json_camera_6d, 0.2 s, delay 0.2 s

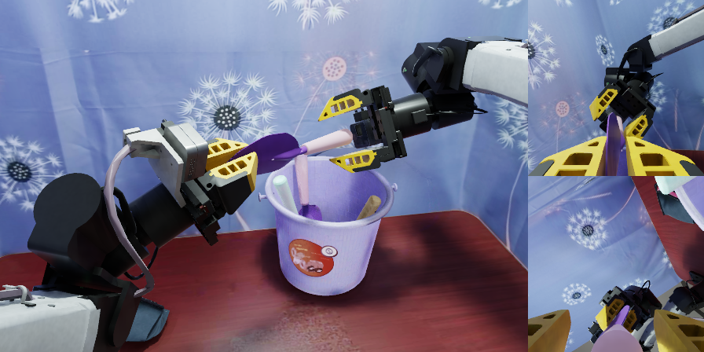R 97 -54 602, -96 27 6, 27 96 6, 54. L -22 -21 476, 79 -56 25, 60 62 -50, 10. Camera 563, 0 -85 -53
{"right": {"position": [0.097, -0.054, 0.602], "rotation": [0.045, -0.073, 0.996, 0.271, 0.961, 0.058], "gripper": 0.054}, "left": {"position": [-0.022, -0.021, 0.476], "rotation": [-0.120, -0.544, -0.830, 0.603, 0.624, -0.497], "gripper": 0.010}}

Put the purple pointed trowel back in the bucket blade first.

{"right": {"position": [0.097, -0.053, 0.602], "rotation": [0.048, -0.072, 0.996, 0.273, 0.960, 0.057], "gripper": 0.055}, "left": {"position": [-0.022, -0.021, 0.476], "rotation": [-0.122, -0.545, -0.830, 0.603, 0.623, -0.498], "gripper": 0.000}}
